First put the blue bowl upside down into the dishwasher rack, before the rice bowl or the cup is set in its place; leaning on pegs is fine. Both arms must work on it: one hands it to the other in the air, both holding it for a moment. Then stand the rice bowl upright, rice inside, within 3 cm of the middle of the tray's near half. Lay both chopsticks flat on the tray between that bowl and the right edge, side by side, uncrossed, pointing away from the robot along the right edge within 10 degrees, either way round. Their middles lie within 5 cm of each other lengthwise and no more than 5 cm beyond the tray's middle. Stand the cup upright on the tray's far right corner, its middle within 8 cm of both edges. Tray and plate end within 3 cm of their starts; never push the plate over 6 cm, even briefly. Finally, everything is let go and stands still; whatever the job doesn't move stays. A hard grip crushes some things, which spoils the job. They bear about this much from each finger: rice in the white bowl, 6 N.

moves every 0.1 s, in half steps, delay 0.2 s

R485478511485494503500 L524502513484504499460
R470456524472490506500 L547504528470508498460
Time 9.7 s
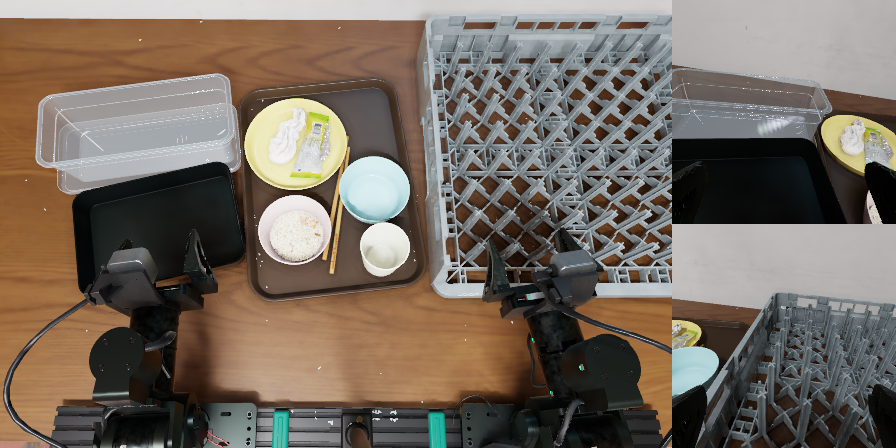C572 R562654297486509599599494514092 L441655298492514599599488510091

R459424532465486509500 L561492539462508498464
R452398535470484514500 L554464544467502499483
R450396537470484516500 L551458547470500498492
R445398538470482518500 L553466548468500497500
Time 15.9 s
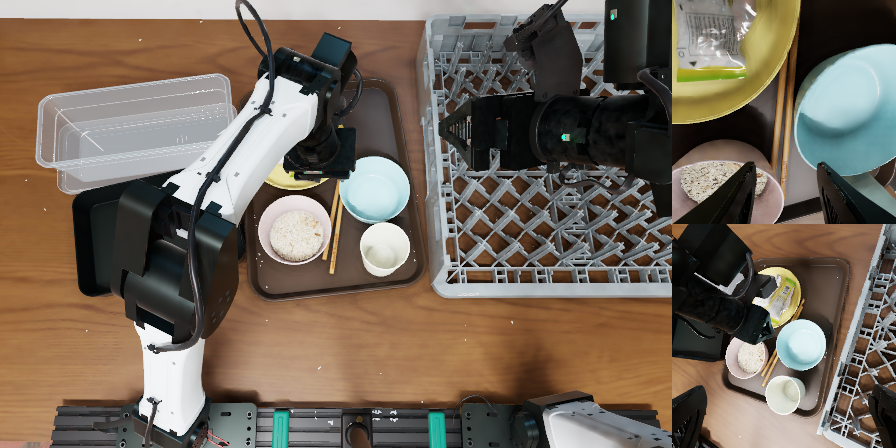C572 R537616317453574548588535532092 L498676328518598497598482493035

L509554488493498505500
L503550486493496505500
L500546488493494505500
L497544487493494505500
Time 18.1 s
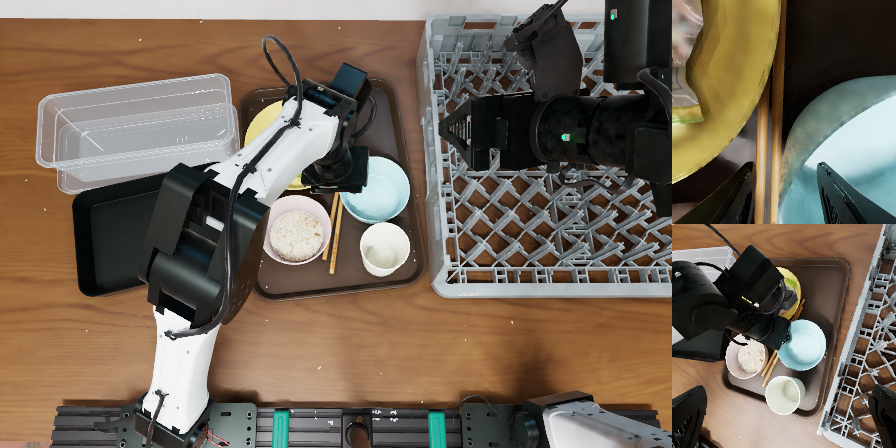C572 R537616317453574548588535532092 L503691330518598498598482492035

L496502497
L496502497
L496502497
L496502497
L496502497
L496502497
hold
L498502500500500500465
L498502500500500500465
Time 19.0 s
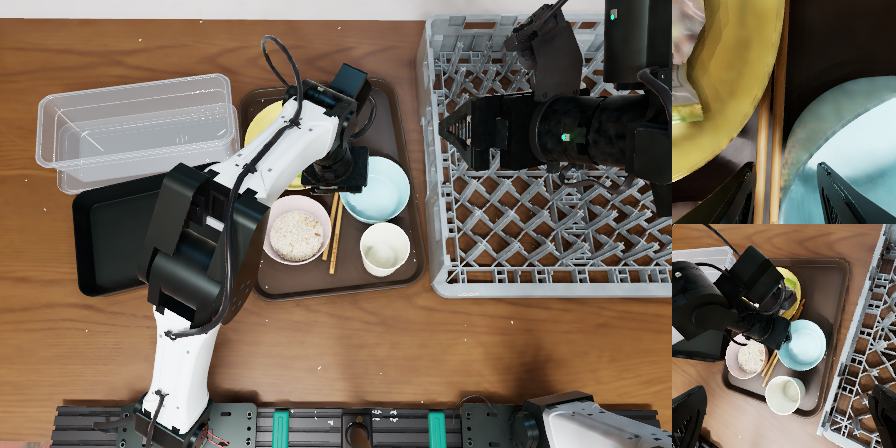C572 R537616317453574548588535532092 L503691329518598497598482493035

L498502498500500502489
hold
hold
hold
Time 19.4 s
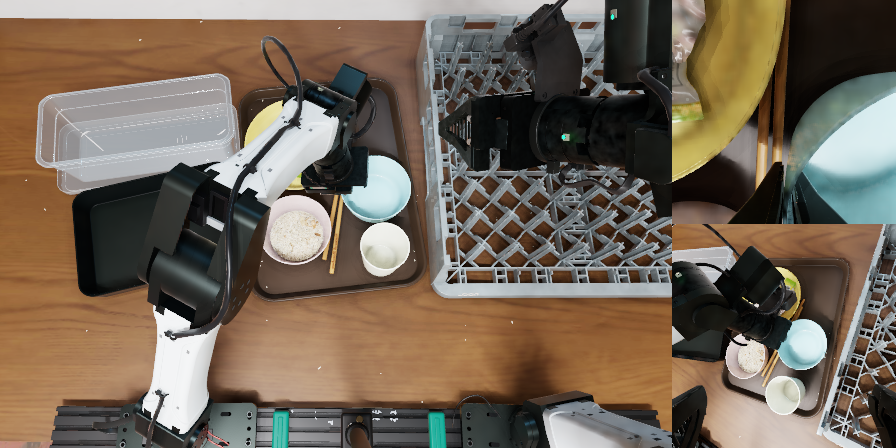C572 R537616317453574548588535532092 L503691329518598497598482493004

L504474509504500499497
L508444518509500496497
L515428526512500492497
L518406532515498485497
L517390528517496479497
L512396519515492466497
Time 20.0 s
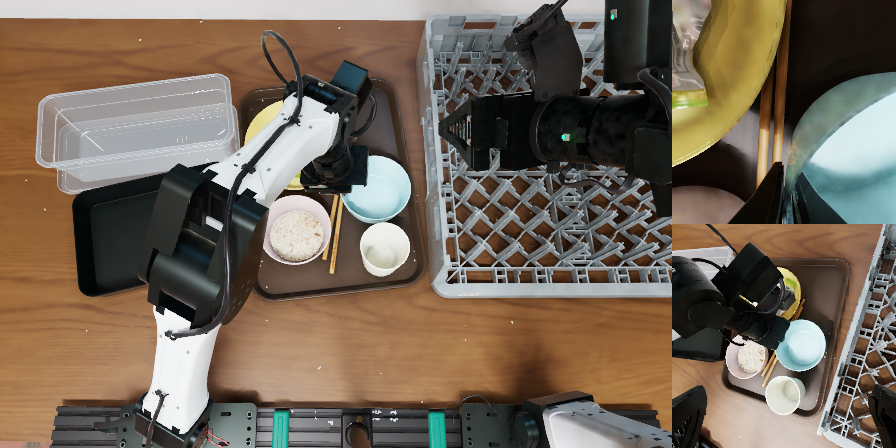C572 R537616317453574548588535532092 L503689329517598496598482494004

L515400517518490455497
L509412514515488446497
L501430504507486446497
L505440497503486447497
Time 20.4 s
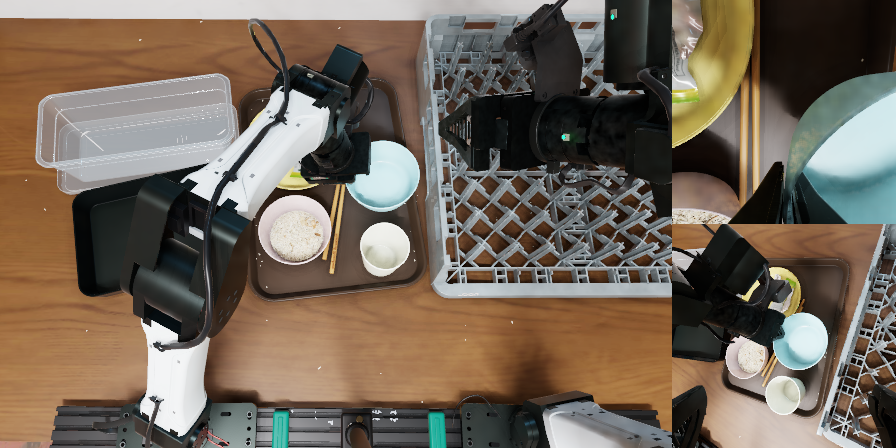C572 R537616317453574548588535532092 L505681330527596500596474494004

L509440496503488446497
L513432497506488444497
L511428498506488444497
L514422501508488442497
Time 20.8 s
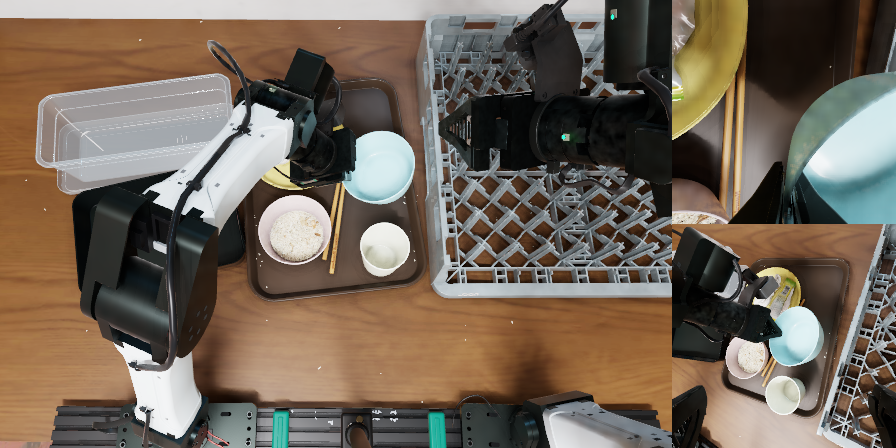C572 R537616317453574548588535532092 L505678330550587505587450502004

L516420503508486440497
L520418504507486438497
L518418502504488440497
R494510507 L518422502502488439497
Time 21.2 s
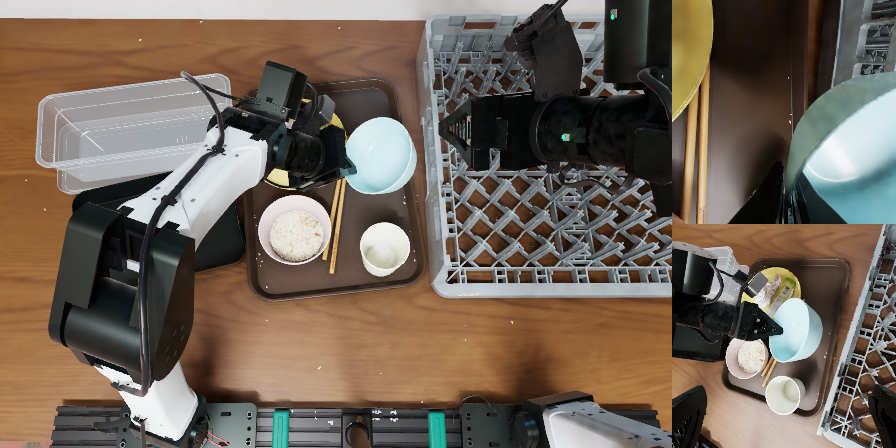C572 R537616317453574548588535532092 L507674332570570515571429505004

R487520516 L516424499500488439497
R487522512 L507436493495492456497
R490536510492502498500 L504442491492494462497
R494542509492504498500 L506438501500494461497
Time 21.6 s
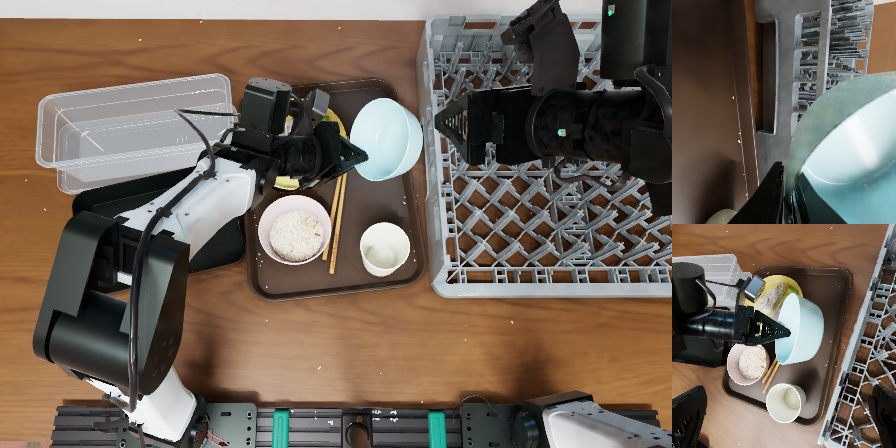C572 R536615319452572550587534534092 L511668334584549524550413503004

R494546511491504496500 L505436503504494462497
R499544504489504496500 L498454498495496474497
R501540504491504496500 L496466497494498478497
R501538504493504494500 L500466502501496478497
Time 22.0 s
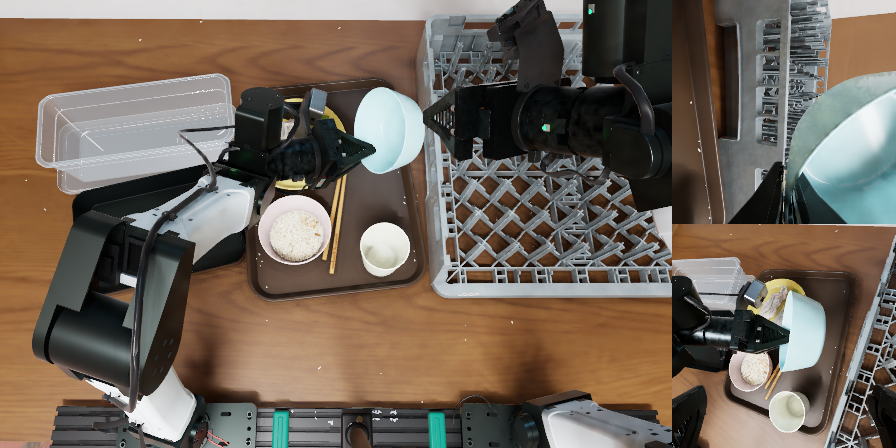C572 R533617321451571550587535535092 L513663335591531528531405505004

R499540506491504494500 L502468502501496478497
R499544506491504494500 L500482500496496479497
R500544508491504494500 L502488500494498478497
R504540503491504494500 L500490500495498485497
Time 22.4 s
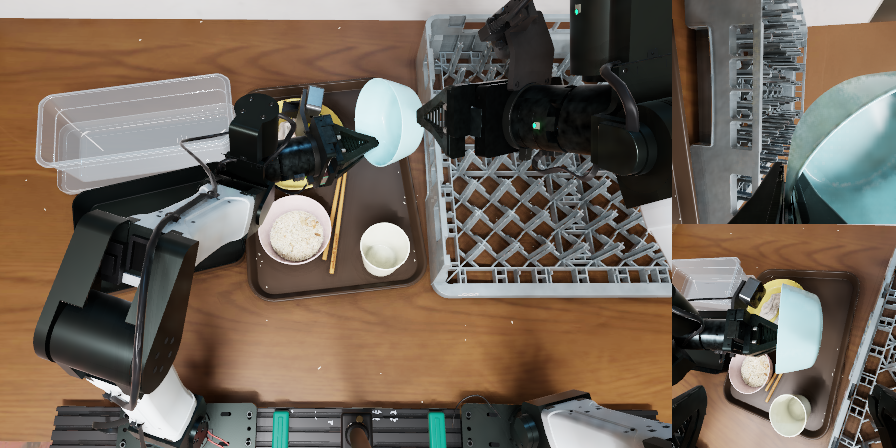C572 R531618322450571550587535535092 L514658335593520532520402504004

R506536499491504494500 L498494498493500493497
R509532498493504496500 L498490498
R509530498493504496500 L498486500
R509530498493504496500 L498486500
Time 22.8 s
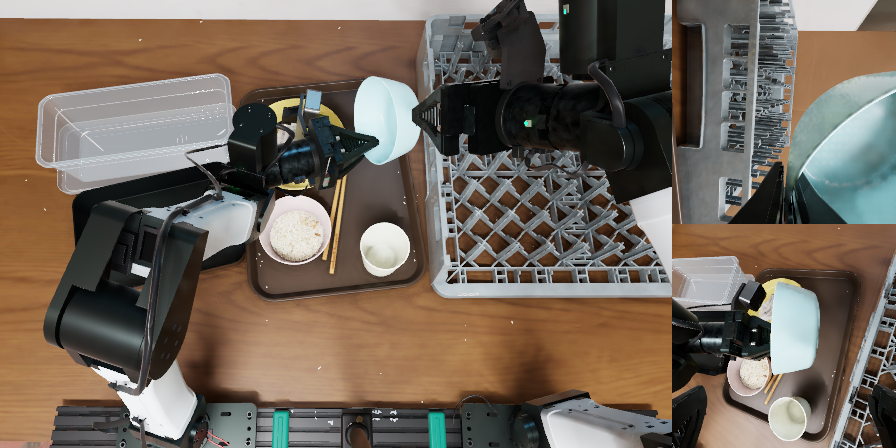C572 R531620323451572549587535535092 L514659336593515533514401507004

R509528496493504496500 L498486500
R509528496493504494500 L498486500505502497497
R509528496493504494500 L496486501507502497497
R509528496493504496500 L496486499506502499497
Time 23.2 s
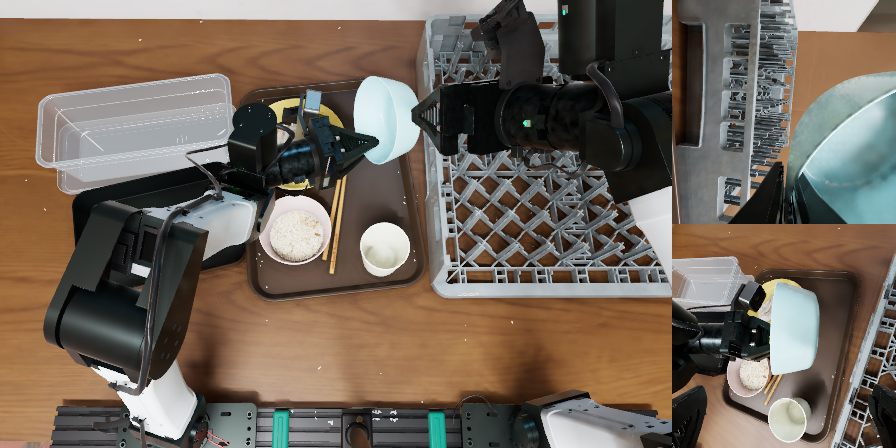C572 R531620324451571550587535535092 L514659336593515533513401508004

R509528496493504496500 L498486500506502499497
R509528496493504496500 L498486500506502499497
R509528496493504494500 L498486500506502499497
R509528496493504494500 L498486500506502499497
R507520497495504497500 L498484500507502497497
R507518497495504497500 L498484500507502497497
